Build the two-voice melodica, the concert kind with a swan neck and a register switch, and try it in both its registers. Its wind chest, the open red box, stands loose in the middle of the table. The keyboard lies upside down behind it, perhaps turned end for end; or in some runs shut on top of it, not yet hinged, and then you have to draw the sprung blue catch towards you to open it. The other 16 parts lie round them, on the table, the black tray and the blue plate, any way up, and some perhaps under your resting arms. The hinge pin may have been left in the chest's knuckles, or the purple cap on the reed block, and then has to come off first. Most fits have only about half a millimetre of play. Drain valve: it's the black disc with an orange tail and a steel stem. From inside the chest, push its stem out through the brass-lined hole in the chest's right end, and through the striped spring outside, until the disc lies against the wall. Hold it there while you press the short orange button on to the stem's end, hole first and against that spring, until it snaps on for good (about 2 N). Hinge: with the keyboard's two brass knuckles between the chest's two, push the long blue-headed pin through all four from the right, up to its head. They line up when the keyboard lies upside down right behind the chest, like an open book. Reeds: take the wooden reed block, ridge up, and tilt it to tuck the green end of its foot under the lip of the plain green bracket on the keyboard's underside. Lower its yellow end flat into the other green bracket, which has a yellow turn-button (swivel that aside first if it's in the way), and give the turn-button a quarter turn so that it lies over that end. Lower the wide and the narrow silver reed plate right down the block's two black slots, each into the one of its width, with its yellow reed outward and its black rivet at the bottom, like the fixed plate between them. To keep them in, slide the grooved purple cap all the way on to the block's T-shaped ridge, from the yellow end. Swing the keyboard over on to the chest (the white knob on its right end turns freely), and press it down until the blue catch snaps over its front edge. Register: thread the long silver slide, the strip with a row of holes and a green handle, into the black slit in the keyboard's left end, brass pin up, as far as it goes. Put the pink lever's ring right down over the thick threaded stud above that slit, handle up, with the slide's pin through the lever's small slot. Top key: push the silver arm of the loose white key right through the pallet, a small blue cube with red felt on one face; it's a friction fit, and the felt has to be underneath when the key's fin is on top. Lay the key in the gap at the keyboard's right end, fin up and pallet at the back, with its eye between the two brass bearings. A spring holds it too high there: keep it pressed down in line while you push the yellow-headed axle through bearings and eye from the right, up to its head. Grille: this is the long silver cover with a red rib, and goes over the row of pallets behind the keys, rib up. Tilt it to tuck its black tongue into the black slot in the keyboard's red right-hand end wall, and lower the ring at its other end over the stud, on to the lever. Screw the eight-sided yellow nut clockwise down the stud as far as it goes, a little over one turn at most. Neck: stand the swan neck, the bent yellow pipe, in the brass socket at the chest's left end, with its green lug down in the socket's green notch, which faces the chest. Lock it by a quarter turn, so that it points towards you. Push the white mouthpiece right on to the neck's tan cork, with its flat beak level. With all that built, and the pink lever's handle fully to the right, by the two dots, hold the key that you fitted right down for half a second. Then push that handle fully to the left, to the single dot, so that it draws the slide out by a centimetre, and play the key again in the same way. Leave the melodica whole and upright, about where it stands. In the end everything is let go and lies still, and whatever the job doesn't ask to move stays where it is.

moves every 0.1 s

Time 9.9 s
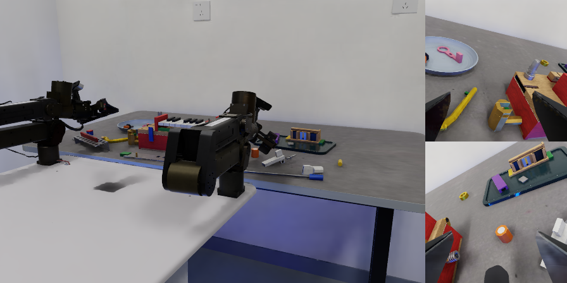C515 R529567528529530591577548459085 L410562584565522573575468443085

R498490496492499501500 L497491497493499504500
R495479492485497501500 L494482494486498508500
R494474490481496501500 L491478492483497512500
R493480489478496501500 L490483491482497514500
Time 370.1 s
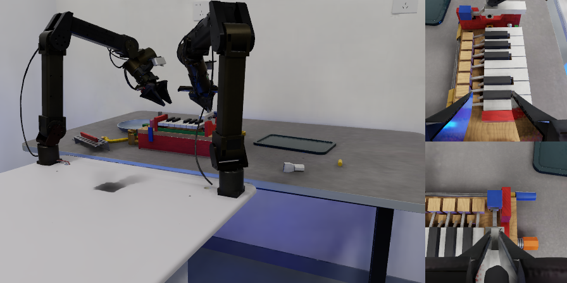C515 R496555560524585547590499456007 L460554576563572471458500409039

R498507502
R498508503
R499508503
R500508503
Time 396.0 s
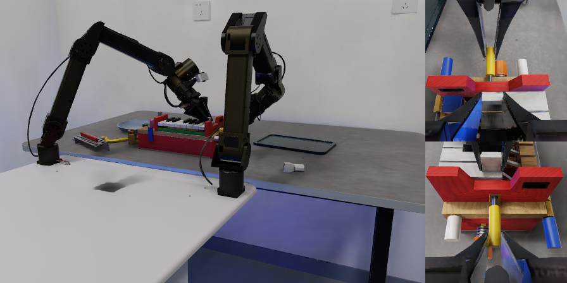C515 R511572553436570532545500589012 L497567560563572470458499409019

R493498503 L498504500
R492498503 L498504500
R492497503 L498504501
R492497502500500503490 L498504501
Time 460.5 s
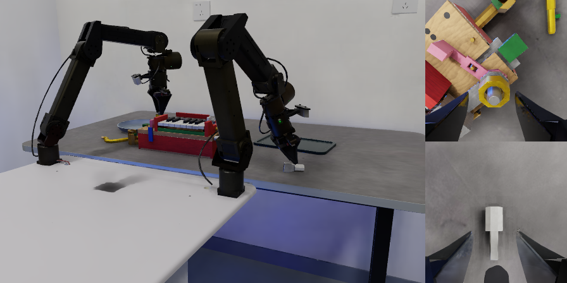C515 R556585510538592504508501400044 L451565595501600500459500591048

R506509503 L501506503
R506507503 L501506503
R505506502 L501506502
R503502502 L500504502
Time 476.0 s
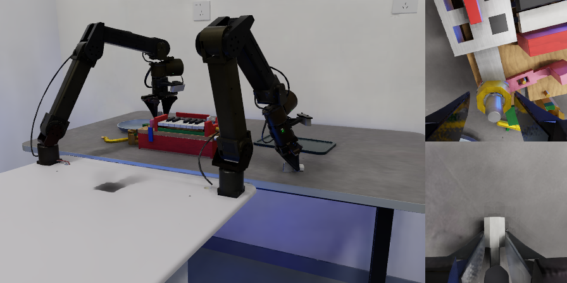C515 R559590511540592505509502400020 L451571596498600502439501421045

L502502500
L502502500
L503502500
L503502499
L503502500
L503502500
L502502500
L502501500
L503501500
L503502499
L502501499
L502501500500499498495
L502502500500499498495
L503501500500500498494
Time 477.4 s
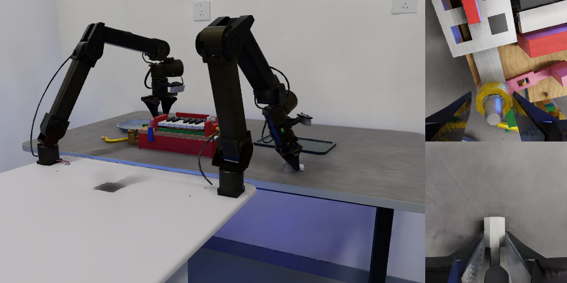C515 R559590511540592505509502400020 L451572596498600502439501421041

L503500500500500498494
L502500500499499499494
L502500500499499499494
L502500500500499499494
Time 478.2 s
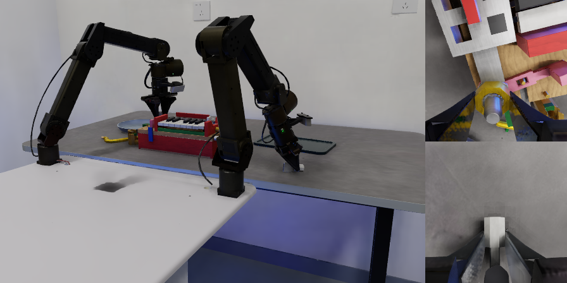C515 R559590511540592505509502400020 L450572596498600502439500421034

L502501500
L502501500
L503501500
L503501500
L503501501
L503501501
L503501500
L503501501
L503501501
L503501500
L503501500
L503501501
L503501501499517499500
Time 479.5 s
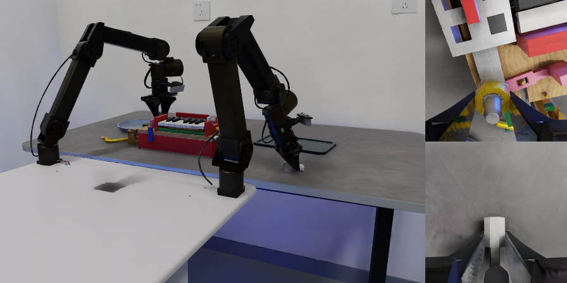C515 R559590511540592505509502400020 L450572596498600502436501423034

L503501500499534499500
L503501500500545499500
L503501500500548499500
L503501501500533499500
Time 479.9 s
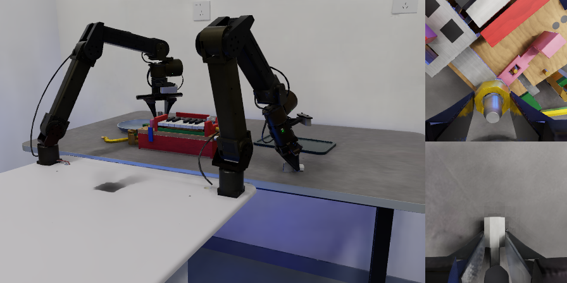C515 R559590511540592505509502400020 L451572596499600503409500459036

L502501501499517499500
L501501500499507499507
L502501500500504500500
L502501500500503500500
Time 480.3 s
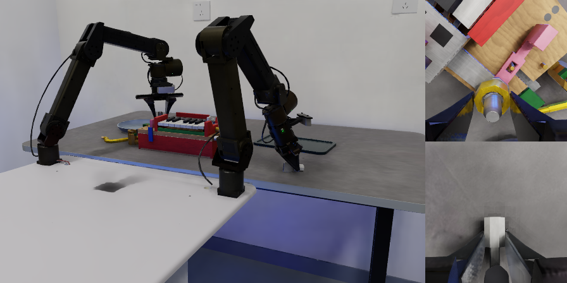C515 R559590511540592505509502400020 L451572597499600502406500467036

hold
hold
hold
R500500500500500500490 L501501500500502499514
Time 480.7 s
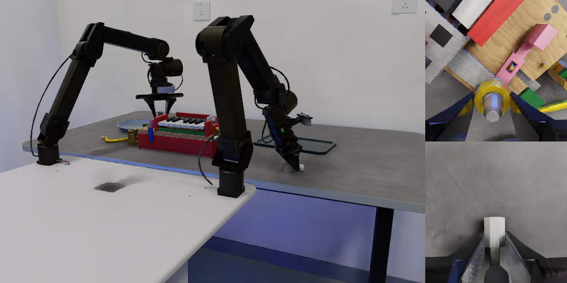C515 R559590511540592505509502400020 L451572597499600502405500468038

L501501500500502499513
L501500500500500499507
hold
hold
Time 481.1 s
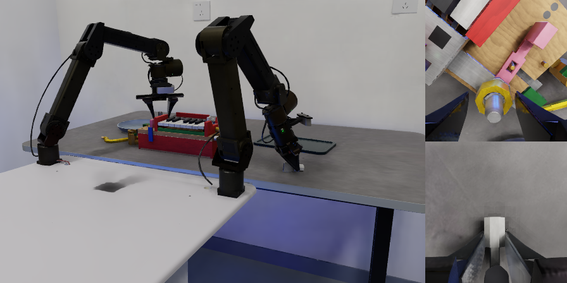C515 R559590511540592505509502400020 L451572597500600503405500470048

hold
hold
hold
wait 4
R500496500 L500489499
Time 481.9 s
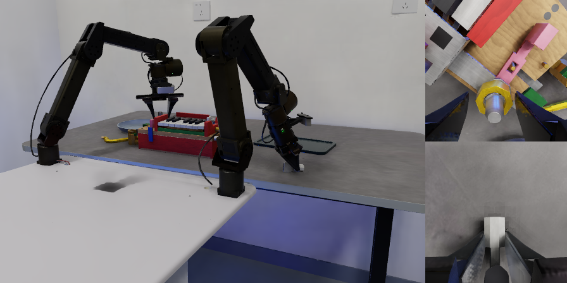C515 R559590511540592505509502400020 L451571597500600502405501470048

R500491500 L500477499
R500488500 L497478499499492500500
R499489499 L493485498499485500500
R499489498 L491494498499480499500
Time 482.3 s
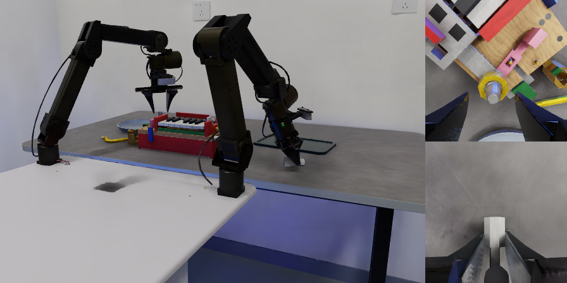C515 R559586511540591506509503400020 L450564596501600502409502459048

R499489498 L493497500499479498500
R497489499 L494500501499478497500
R496490500 L494502501499478497500
R492491501502499500490 L495502501500478497500
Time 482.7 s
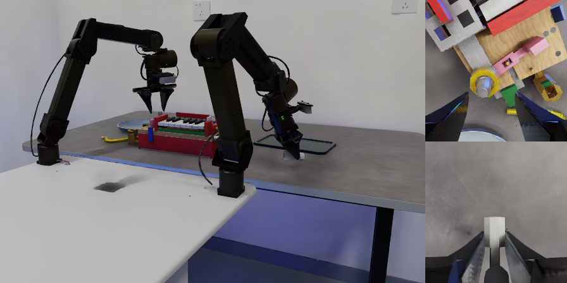C515 R558581511540591506509503400020 L447564596503600502423504436048

R490491503503499499490 L495502501500478497500
R485493505505499499490 L495502501499478497487
R482495506506499499490 L495501502499478497487
R481495506507499499490 L495502502499478497492
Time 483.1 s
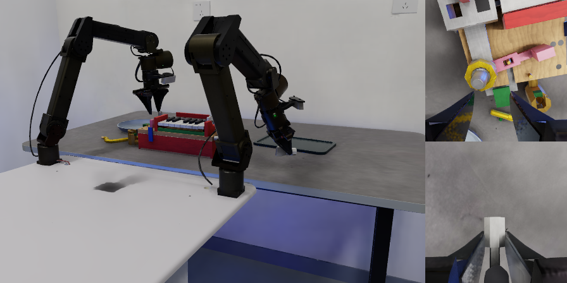C515 R552578514542590514512510401020 L445565596505600502444505418036

R481495507507499499490 L496502501499478497500
R481494507508498499490 L496502501499478496500
R481494506507499499490 L496501502499478496500
R481494506507499500490 L496501502499478497500
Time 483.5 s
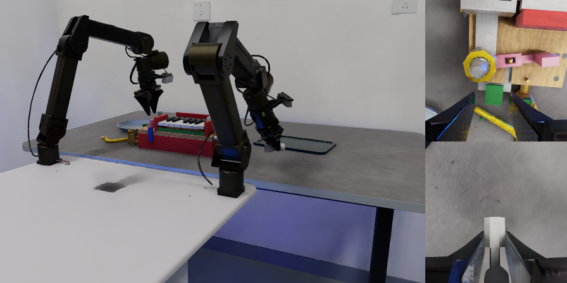C515 R544576517541587525516520403020 L442566595508600502468504405035

R482495506507499500490 L496502502499478497500
R482495506508499500490 L495502502499478496500
R482494507508499500490 L495501503499478496500
R482494507507499500490 L496501503499478496500
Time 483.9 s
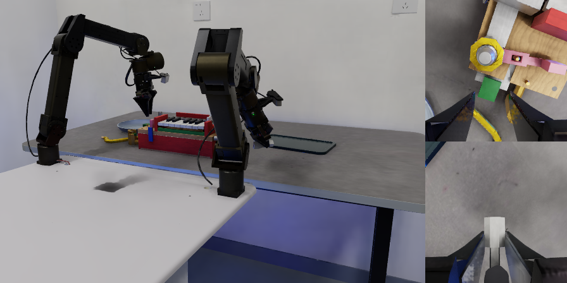C515 R537574520539585536520530407020 L439567595510599502496503400035

R483494506507499500490 L497501502499478496500
R483494505507499500490 L496501502499478496500
R484494506508499501490 L496501503498478496500
R484494506508499501490 L496501503498478497500
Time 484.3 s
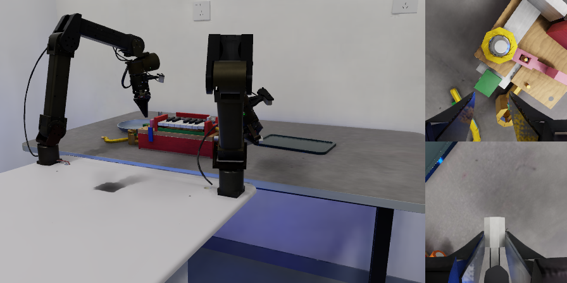C515 R529572522536581545523539411020 L437568595513599502523499403035

R483494507508499501490 L496501503498478497500
R483493508508499501490 L496501503499478496500
R484493508508499502490 L495501504499478496500
R484493508508499502490 L496501504499479496500
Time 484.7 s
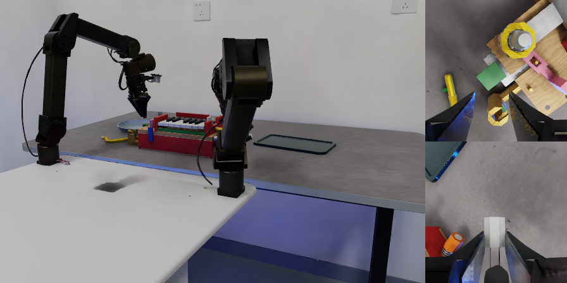C515 R522570525532578554525548416020 L435569595516599503549495413035

R484493508508499502490 L496501504498479496500
R484492508509499502490 L496501504498478496500
R484492508509499503490 L495501504498478496500
R484492508508498503490 L495501504499478496500
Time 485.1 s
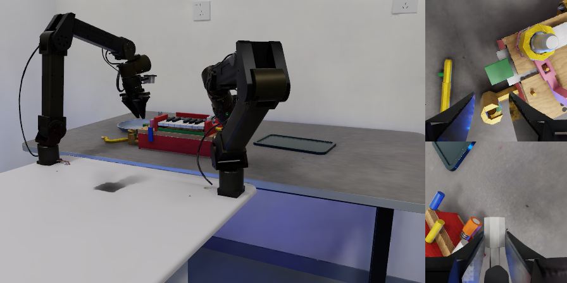C515 R514568528527573562526557422020 L432570595518598503571489430035

R484493508508498503490 L495500504499478496500
R484493508508498503490 L496500504498479496500
R484492508508498504490 L496501505498479496500
R484492508508498504490 L495501505498479496500
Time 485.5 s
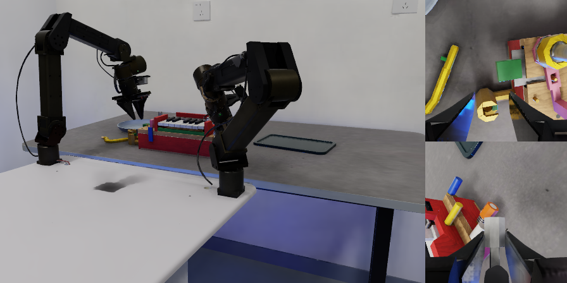C515 R508566530520569570527564428020 L430571595521598504586483452035

R484493508508498504490 L495501505498478496500
R484492508507498504490 L495500505498478496500
R484492508507498504490 L495501505498478496500
R484492508507498505490 L494501505498479496500
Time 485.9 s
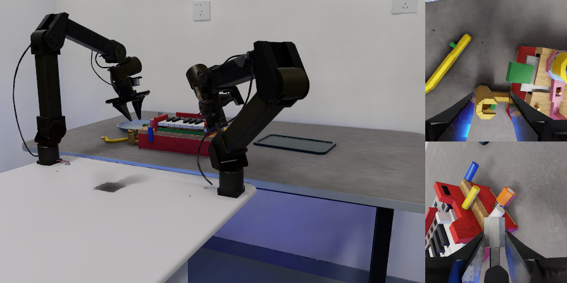C515 R501564533513564576526571435020 L428572595524597506595477478035

R484493509507498505490 L494501505498479496500
R484493509507497505490 L495500505498479496500
R483493508507497505490 L495500505498479496500
R482492508507497505490 L494501505498478496500
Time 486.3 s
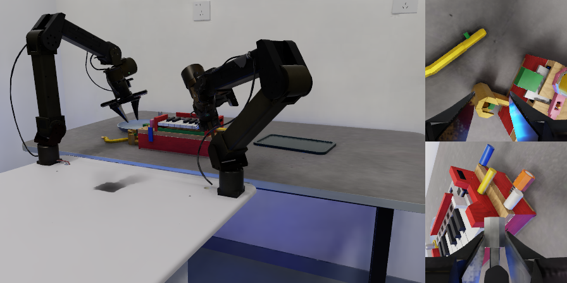C515 R494562535505559581524578442020 L426572595527596507596472505035

R483492508506497505490 L494501505498478496500
R484492508506497506490 L494501506497479496500
R483493507506497506490 L494500506497479496500
R481493507506496506490 L493501506497479496500
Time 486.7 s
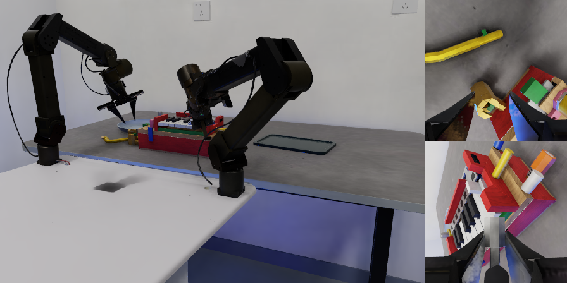C515 R488560538498553585521583448020 L423573595530595509589469532035

R481492507506496506490 L493501505498479496500
R482492507505495507490 L493501505497479496500
R481493507505495507490 L493500506497479496500
R481493507505495507490 L493501506497478496500
